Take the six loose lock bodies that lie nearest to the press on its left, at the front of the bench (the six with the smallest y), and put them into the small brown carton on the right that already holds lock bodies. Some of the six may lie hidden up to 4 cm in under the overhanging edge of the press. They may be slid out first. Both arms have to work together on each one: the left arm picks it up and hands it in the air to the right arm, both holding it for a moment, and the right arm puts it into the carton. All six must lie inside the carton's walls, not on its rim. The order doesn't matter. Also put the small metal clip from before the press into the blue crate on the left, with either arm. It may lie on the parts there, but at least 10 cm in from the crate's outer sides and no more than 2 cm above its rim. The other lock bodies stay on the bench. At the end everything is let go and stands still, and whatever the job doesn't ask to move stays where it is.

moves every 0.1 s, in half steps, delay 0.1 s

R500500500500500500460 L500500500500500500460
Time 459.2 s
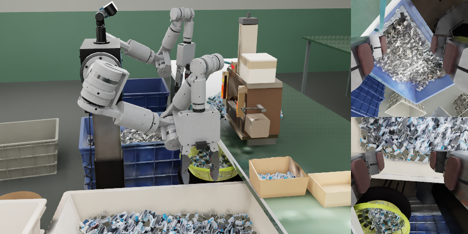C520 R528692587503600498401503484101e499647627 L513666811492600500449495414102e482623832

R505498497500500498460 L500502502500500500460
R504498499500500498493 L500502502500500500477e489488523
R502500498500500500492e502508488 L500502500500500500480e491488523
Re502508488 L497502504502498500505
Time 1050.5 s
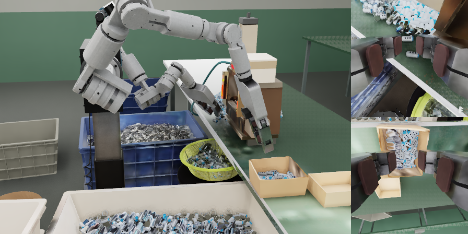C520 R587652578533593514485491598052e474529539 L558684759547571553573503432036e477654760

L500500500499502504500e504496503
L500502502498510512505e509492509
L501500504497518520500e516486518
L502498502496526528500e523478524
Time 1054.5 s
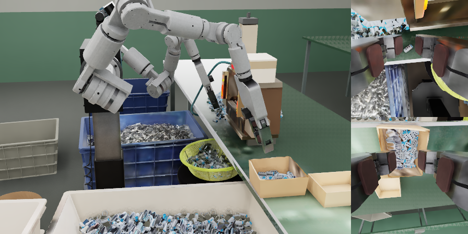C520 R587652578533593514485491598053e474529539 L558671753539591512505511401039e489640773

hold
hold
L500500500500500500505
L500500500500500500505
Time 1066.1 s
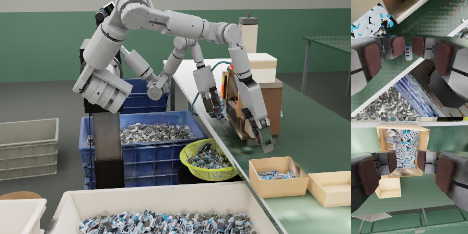C520 R587652578533593514485491598051e474529539 L560687754531594483449502414017e483650794

L500492500e504492511
Le500496512
hold
hold
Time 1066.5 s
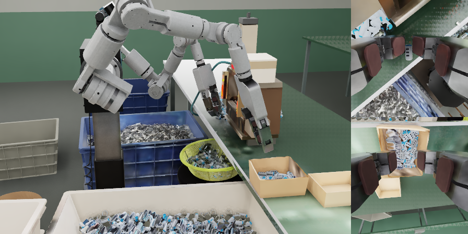C520 R587652578533593514485491598052e474529539 L560685753531593482449501414017e484648794

hold
hold
hold
hold
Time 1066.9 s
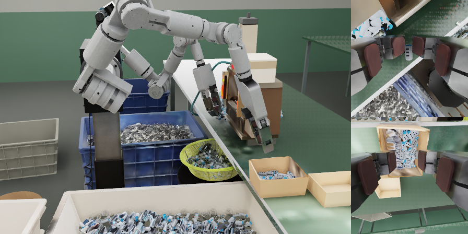C520 R587652578533593514485491598053e474529539 L560685753531593483449501414017e484648794

hold
hold
hold
hold
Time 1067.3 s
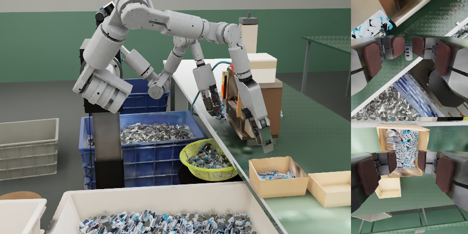C520 R587652578533593514485491598052e474529539 L560685753531593483449501414017e484648794

hold
hold
hold
hold
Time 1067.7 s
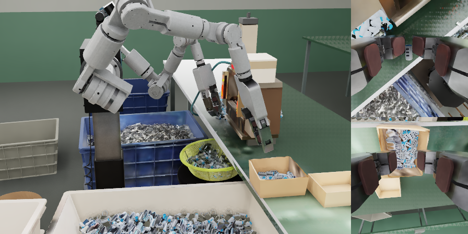C520 R587652578533593514485491598052e474529539 L560685753531593483449501414017e484648794

hold
hold
hold
hold
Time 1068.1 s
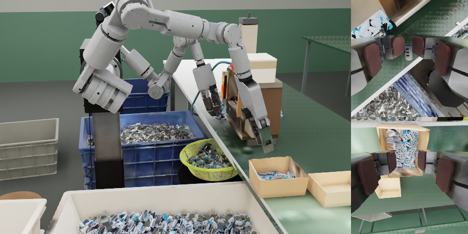C520 R587652578533593514485491598053e474529539 L560685753531593483449501414017e484648794

hold
hold
hold
L502512500
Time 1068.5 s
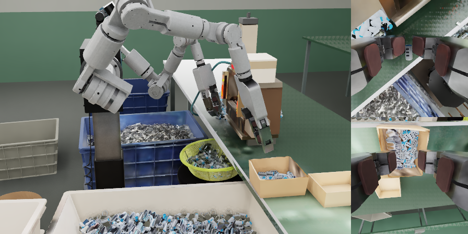C520 R587652578533593514485491598052e474529539 L560685753531593483449501414017e484649794

L504524501
L504528501
L502530500
L500522500
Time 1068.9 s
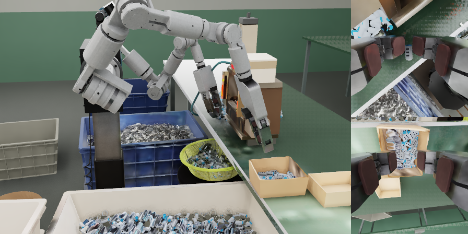C520 R587652578533593514485491598051e474529539 L561688753532593482450501414017e483650795

L498514500
L500514500
L500510500500500500520
L500506500500500500520
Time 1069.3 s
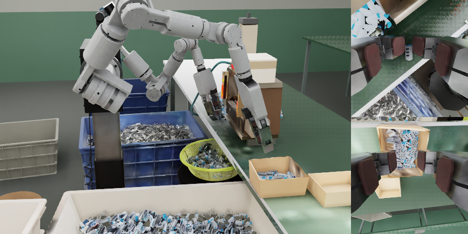C520 R587652578533593514485491598052e474529539 L561691753532593483450501414025e481652796

L500502500500500500506
hold
hold
hold
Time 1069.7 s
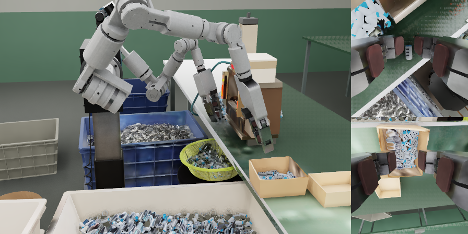C520 R587652578533593514485491598053e474529539 L561692753532593483450501414033e481653796

L500500500500500500505
L500502500
L500504500500500500493
hold
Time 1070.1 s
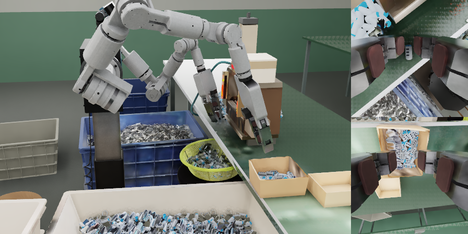C520 R587652578533593514485491598051e474529539 L561692753532593483450501414025e481653796

L500502500
L500502500500500500489
L500502500500502500490
L500504500
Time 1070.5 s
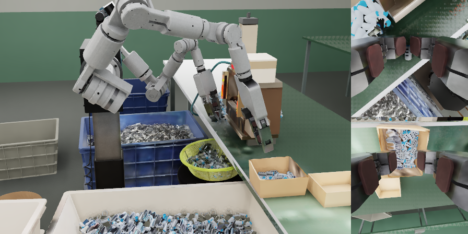C520 R587652578533593514485491598052e474529539 L561692753532593483450501414018e481653796

L500504500
L500506500
L500506500
L500506500
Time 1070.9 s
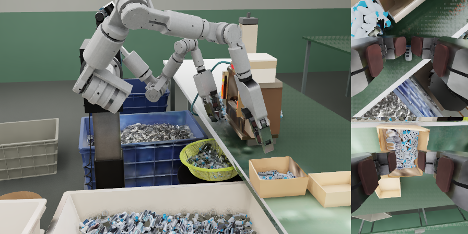C520 R587652578533593514485491598053e474529539 L562693753532593482449501414017e480654796

L500506500
L498506500
L498506500
L500506500
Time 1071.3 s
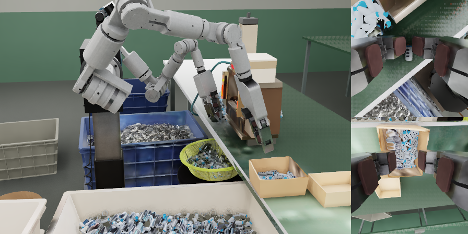C520 R587652578533593514485491598052e474529539 L562694753533593482449501414017e480654796

hold
hold
L498494500
L498488502
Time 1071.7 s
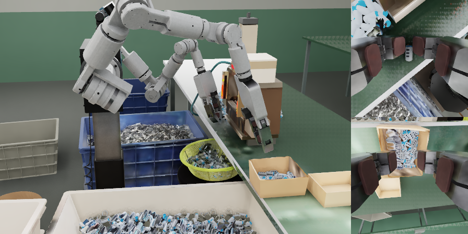C520 R587652578533593514485491598051e474529539 L562694753532593482449501414017e480654796

L500478500
L500474500
L500472500
L498470498
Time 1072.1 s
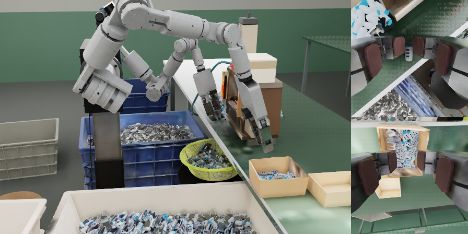C520 R587652578533593514485491598052e474529539 L560691754531594483449502414017e481652796

L498470498
L500472500
L500480500
L500492498
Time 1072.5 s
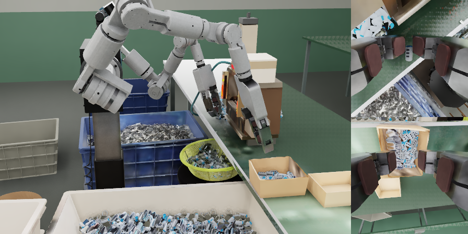C520 R587652578533593514485491598053e474529539 L560686754531594483449502414017e484649795

hold
hold
hold
hold
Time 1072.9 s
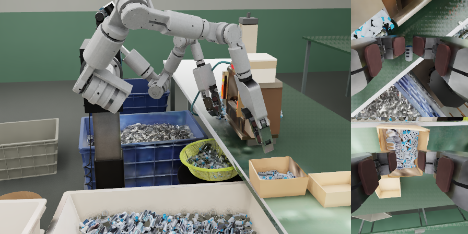C520 R587652578533593514485491598051e474529539 L560685754531593483449502414017e484648795

hold
hold
hold
hold
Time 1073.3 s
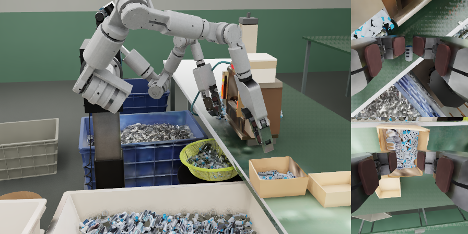C520 R587652578533593514485491598052e474529539 L560685754531593483449502414017e484648795

hold
hold
hold
hold
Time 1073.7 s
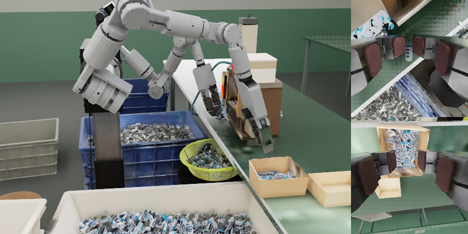C520 R587652578533593514485491598053e474529539 L560685754531593483449502414017e484648795

hold
hold
hold
hold
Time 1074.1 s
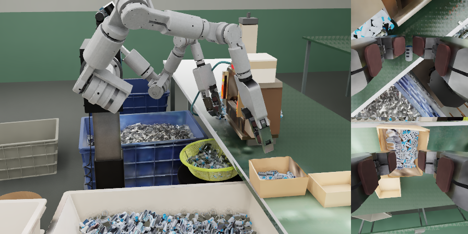C520 R587652578533593514485491598052e474529539 L560685754531593483449502414017e484648795

hold
hold
hold
hold
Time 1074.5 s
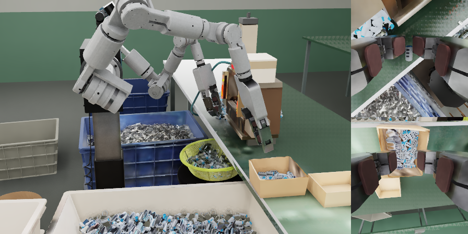C520 R587652578533593514485491598051e474529539 L560685754531593483449502414017e484648795

hold
hold
L497494490498494502500
L493490479497490504500
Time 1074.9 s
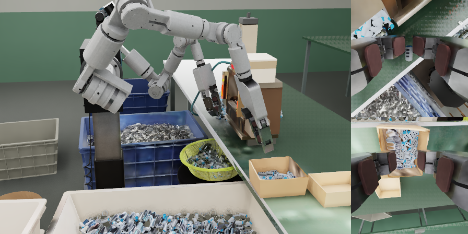C520 R587652578533593514485491598053e474529539 L560685754531594483450501414017e484648794

L494488475497490504500
L494486473498490502500
L494486473498490502500
L494488473497492504500e509484495
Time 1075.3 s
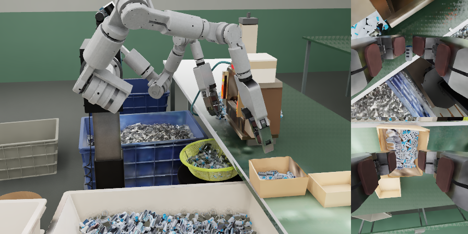C520 R587652578533593514485491598052e474529539 L558682749530594483457498410017e486646789

L496488473497490504500e510482501
L499488478498488502500
L500490476498490502500
L498490471497490504500
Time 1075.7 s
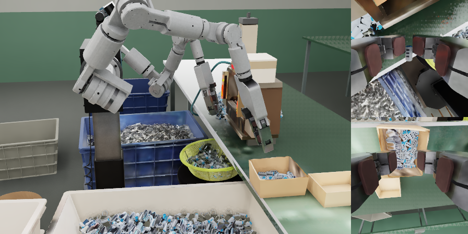C520 R587652578533593514485491598051e474529539 L558680743529594484465495407017e488643787

L498488471497488504500e512478498
L499490480498492502500e510478514
L504494484500494502500
L507494479497490504500
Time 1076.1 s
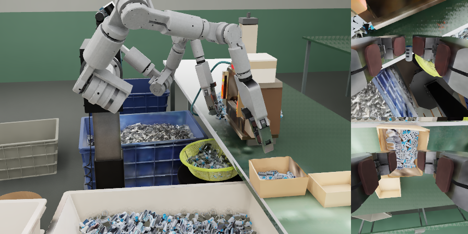C520 R587652578533593514485491598052e474529539 L557678738528595484472493404017e489640785

L506494473497488504500
L505494477497490504500e511476508
L505494479498492502500e513472520
L508494487500492502500
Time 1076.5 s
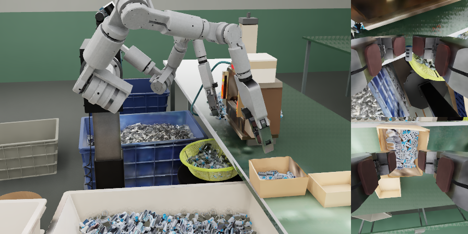C520 R587652578533593514485491598053e474529539 L558677732527595484479490403017e491636783

L505496491
L505498491498496502500
L506498487498494502500e508482517
L506498489500494502500e509476522
